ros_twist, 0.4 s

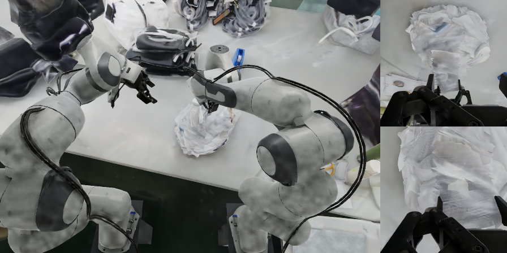R 492 -95 236, -4 6 -100, 90 43 -1, 69. L 453 143 371, 11 -51 -86, 97 22 -1, 87. Camera -129 -22 1104, 50 1 -87, 3 -100 1

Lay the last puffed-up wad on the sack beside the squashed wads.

right_twist: {linear: {x: 0.091, y: 0.105, z: -0.032}, angular: {x: 0.00, y: 0.00, z: -0.79}}
right_gripper: {position: 0.029}
left_twist: {linear: {x: -0.001, y: 0.000, z: 0.001}, angular: {x: 0.00, y: -0.01, z: 0.00}}
left_gripper: {position: 0.088}
